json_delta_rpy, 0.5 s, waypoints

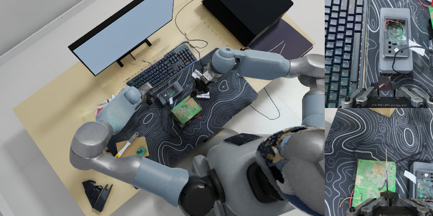R 358 23 170, -19 44 -88, 92 40 0, 2. L 442 212 76, 9 -34 -94, -95 -30 1, 20. Camera 165 255 1277, 17 -6 -98, -34 -94 0

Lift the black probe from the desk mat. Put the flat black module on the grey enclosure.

{"right": {"rotation": {"roll": 0.0, "pitch": -0.1, "yaw": 0.0}, "grip": 0.00}, "left": {"position": {"x": 5.1, "y": -38.0, "z": -11.5}, "rotation": {"roll": -0.2, "pitch": -0.4, "yaw": -0.2}, "grip": 0.00}}
